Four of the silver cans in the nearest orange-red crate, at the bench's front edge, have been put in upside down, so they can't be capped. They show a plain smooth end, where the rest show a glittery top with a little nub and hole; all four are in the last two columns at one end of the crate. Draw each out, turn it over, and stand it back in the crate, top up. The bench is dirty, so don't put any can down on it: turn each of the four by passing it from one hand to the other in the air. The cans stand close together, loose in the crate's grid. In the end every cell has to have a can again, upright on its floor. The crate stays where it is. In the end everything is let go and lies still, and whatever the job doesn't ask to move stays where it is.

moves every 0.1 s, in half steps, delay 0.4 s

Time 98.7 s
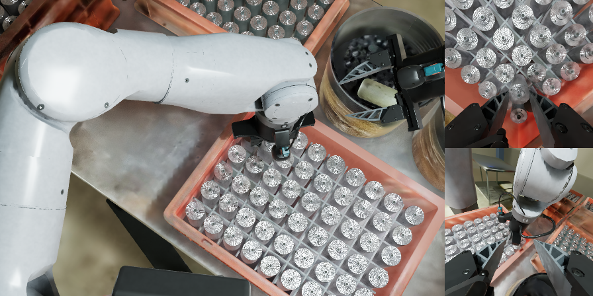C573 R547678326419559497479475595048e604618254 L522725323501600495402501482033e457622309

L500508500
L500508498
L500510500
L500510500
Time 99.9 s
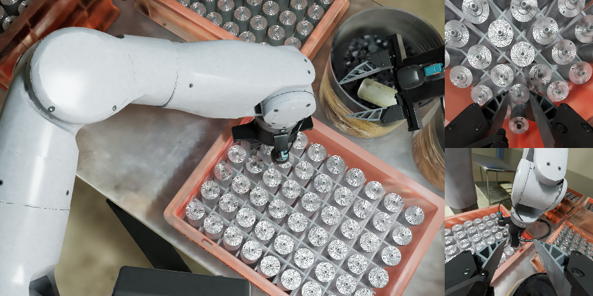C573 R547678326419559497479475595048e604618254 L522730323501600495402501482033e458625309

L498502499500500500508
L498502499500500500505
hold
hold
hold
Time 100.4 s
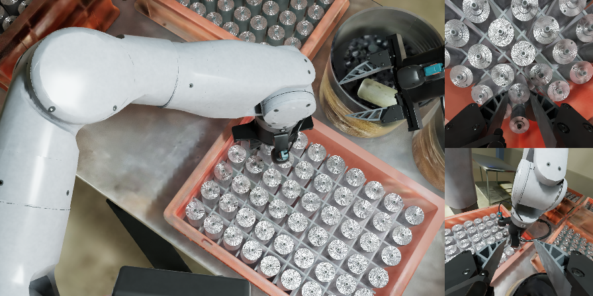C573 R547678326419559497479475595048e604618254 L523730323502600495402501482038e458625309

hold
R498500500 L500488500
R497500503 L500476500
L502472501
R497498505 L497474505502500501500
R495498505 L492474508504498501500
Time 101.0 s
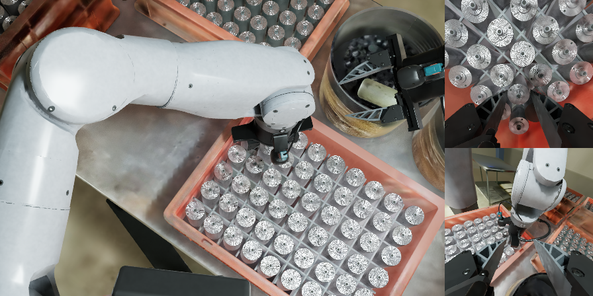C573 R547678326419559497479475595048e604618254 L522730323502600495402501482041e458624309

R494498508 L492474508504496501500
R492496510 L490482509511494504500
R491494512 L488490511517492504500
R489494515 L490494509517494504500
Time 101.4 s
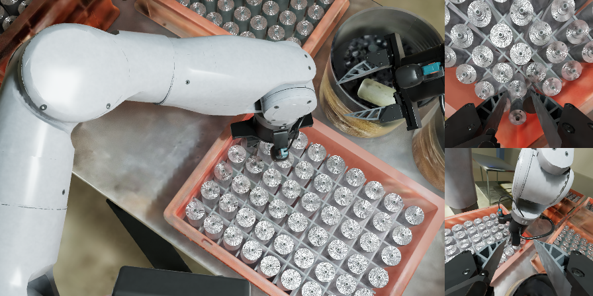C573 R546678326419559497478475595048e604617255 L521726324501600496402500482041e457622309

R489496515 L491496506518492506500
R489496513 L495496503520492506500
R491496512e489486513 L496498501518494506500
R494498510e490486511 L498498500511498504500
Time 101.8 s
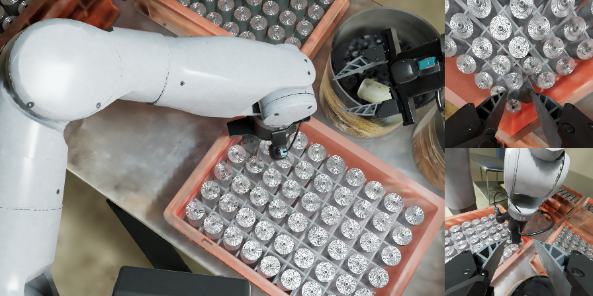C573 R545677328419559497478475595048e603616256 L519723326499600505403500477041e456618308

R496498507 L497498503511496504500
R494496510 L495498505515492505500
R494496510 L497498503515494505500
R494496510 L496498501514496505500
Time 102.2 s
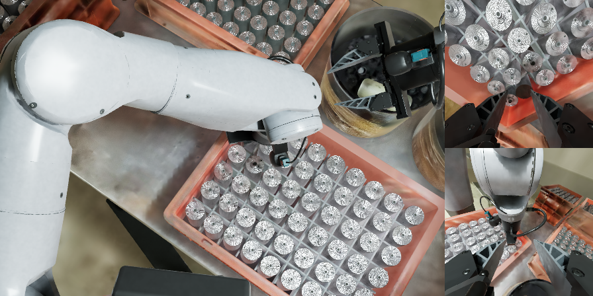C573 R543677330419559497479476595048e601615259 L518722327494598517404500471041e458616307

R494496508 L496500501509498502500
R494498508 L498500500
R496498507 L497500503
R496498507 L497500505
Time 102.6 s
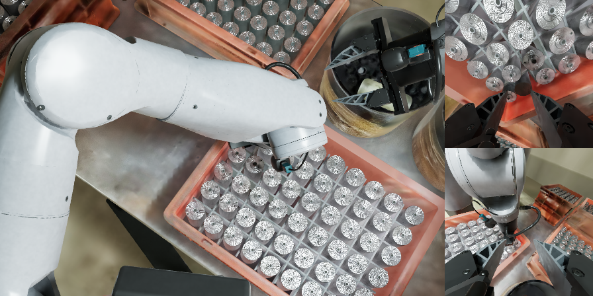C573 R542676331419559497478476595048e600614260 L517722328490596527406500466041e461615306

R496498507 L497500503
R496498507 L497500503
R496498507 L497502503
R494498508
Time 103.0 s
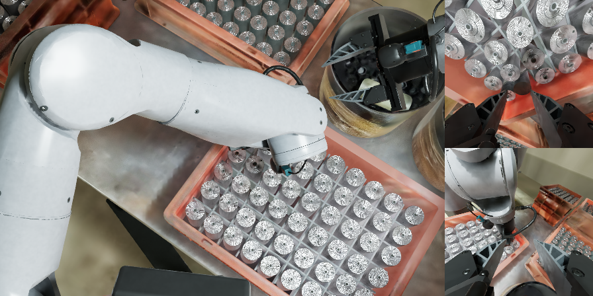C573 R541676332419559497478475595048e600613261 L516722328490595529406500466041e462614306

R494498508e492490508 L496500501
R496498507e491490506 L496500501
R499498506
R497496507
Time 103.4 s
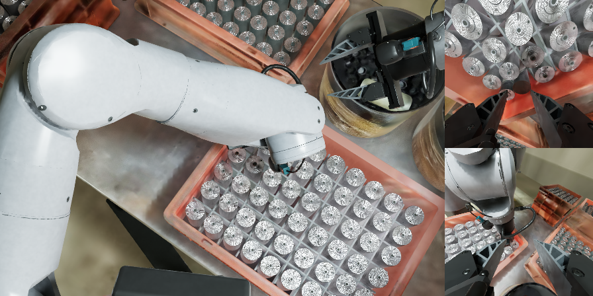C573 R540675333419559497478475595048e599613262 L516722329490595529406501466041e461614306

R497496505
hold
hold
hold
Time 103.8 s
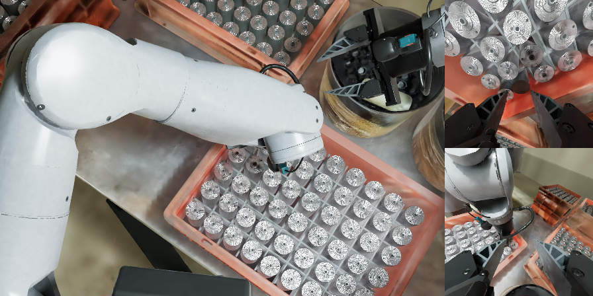C573 R539675334419559497479476595048e598612264 L515723329490595529406500466041e461614306

L499504502
L495508503
L493510504
L496508501
L498508499
L500508500
L500510500
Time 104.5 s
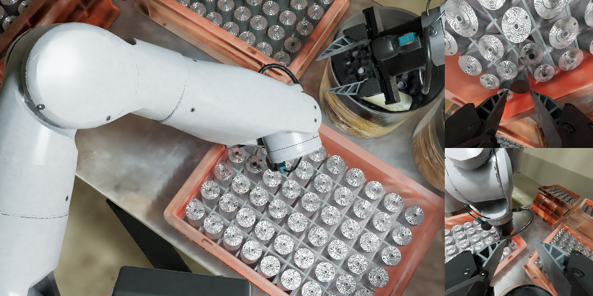C573 R539675334419559497479476595048e597612264 L515723330490595530406501466041e461615306

L500510500
L502510500
L502508500
L500508500
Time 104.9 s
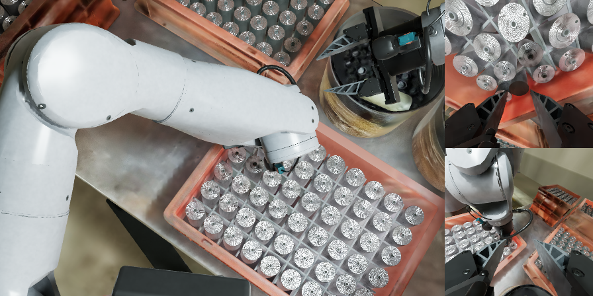C573 R539675334419559497479476595048e597612264 L514725330490595529406500466041e460615306

L500510502
L500510502
L502508500
L502508500
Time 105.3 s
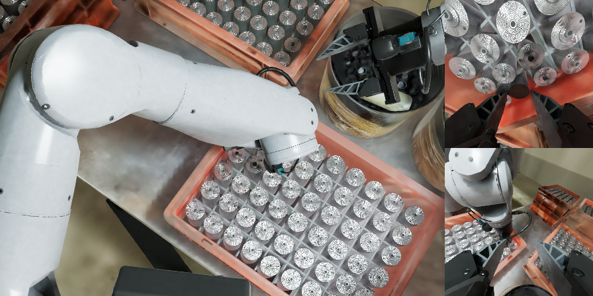C573 R539675334419559497479476595048e597612264 L514726329490595529406500466041e461616306

L502506500
hold
hold
hold
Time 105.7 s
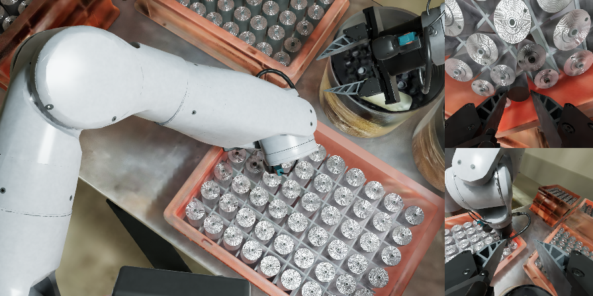C573 R539675334419559497479476595048e597612264 L514728329490595529406500466041e461617307

hold
L500500502500498500479
L500500502500500500479
L500500500500500500488
L500500498500500500488
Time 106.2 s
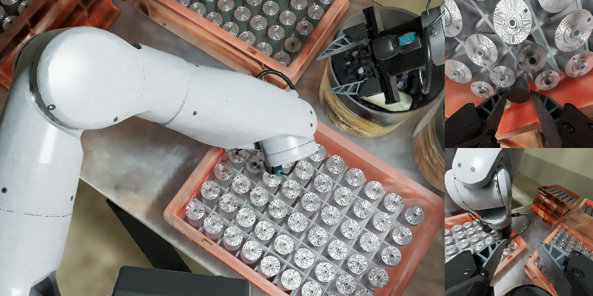C573 R539675334419559497479476595048e597612264 L514729329490595529406500466041e461618307

L500500498500500500488
L500490498
L500478498
L500448500
L502426500
L502400501
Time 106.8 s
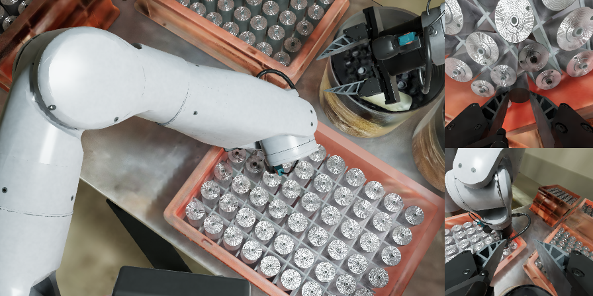C573 R539675334419559497479476595048e597612264 L514728330490595529406501466033e461617307

L502388501
L505388503499498496490
L504396501498496492490
L502434501492492481490
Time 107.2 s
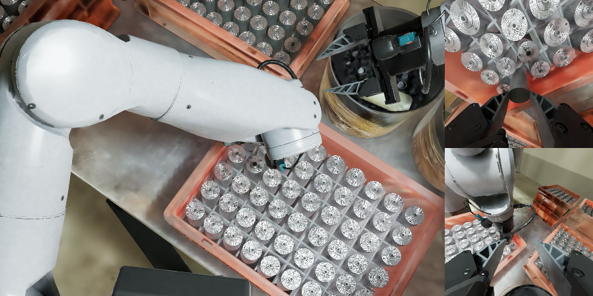C573 R539675334419559497479476595048e597612264 L514718329489595529406500465033e459611305

L502470501485486473490
L498492499481482470490
L499494496481482470490
L499494496481482470490
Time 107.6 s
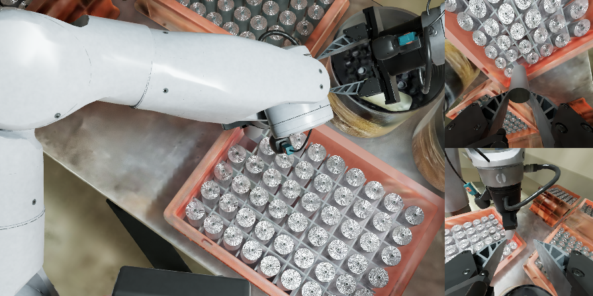C573 R539675334419559497479476595048e597612264 L514698329493596527407503463033e451601302

L499494496481484470490
L499494496480484468490
L498492499482482467490
L498492499483482469490
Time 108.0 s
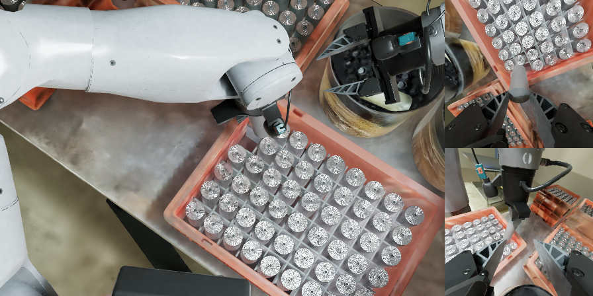C573 R539675334419559497479476595048e597612264 L514695330510598515414517451033e438604304

L497494497481484470490
L497494497481484470490e437548492
L498494499481482470490
L499492496480482468490
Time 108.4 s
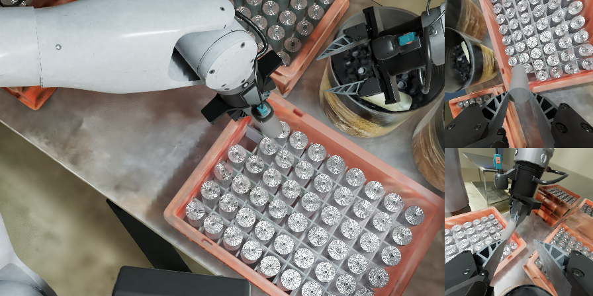C573 R539675334419559497479476595048e597612264 L514694329531595505426527438033e424610304

L497492497482482467490
L496492499483482469490
L495492497481484470490
L496492499481484470490
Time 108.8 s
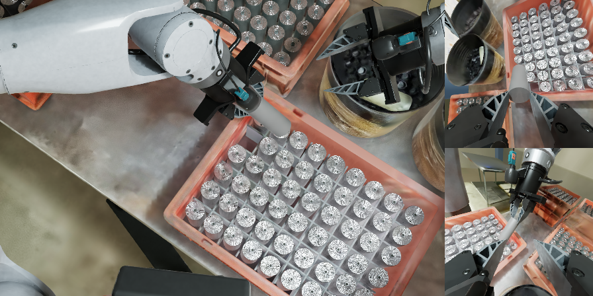C573 R539675334419559497479476595048e597612264 L514693329548588499439532428033e413618303

L494494499481482470490
L494492499483482469490
L494492499483482469490
L493492497481484470490
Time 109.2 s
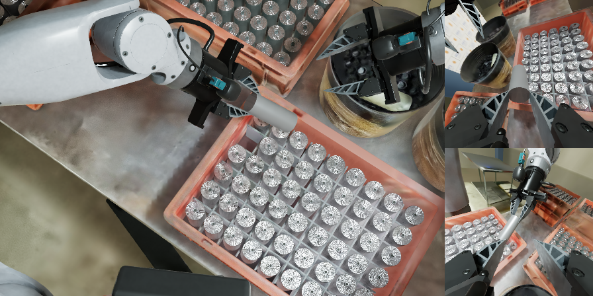C573 R539675334419559497479476595048e597612264 L514691329569572495459534416033e402627298

L493494497481484470490
L494494499483482469490
L494492499483482469490
L493492497481484470490
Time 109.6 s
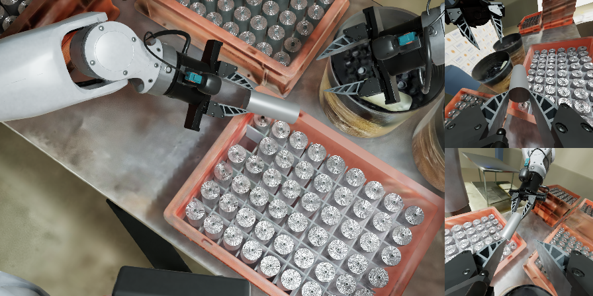C573 R539675334419559497479476595048e597612264 L513690329584554497477529407033e394634293

L492492500481484470490
L492494500481482470490
L489492498481482470490
L485490497483484471490
